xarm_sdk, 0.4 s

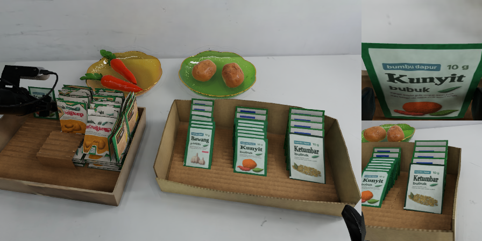R 178 -280 140, 96 7 -27, 5 -100 -8, 100. L 534 413 58, 68 -10 -72, -15 -99 0, 75. Camera 6 22 530, 70 1 -72, -1 -100 -2
right.set_servo_cartesian([178.2, -280.3, 140.4, -164.0, -73.9, -12.6])
right.set_gripper_position(850)
left.set_servo_cartesian([534.0, 413.2, 58.0, -179.6, -43.8, -9.1])
left.set_gripper_position(642)

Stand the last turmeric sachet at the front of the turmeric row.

right.set_servo_cartesian([178.2, -280.4, 140.4, -164.2, -73.9, -12.4])
left.set_servo_cartesian([466.7, 392.8, 151.5, -179.8, -43.6, -9.5])
left.set_gripper_position(608)
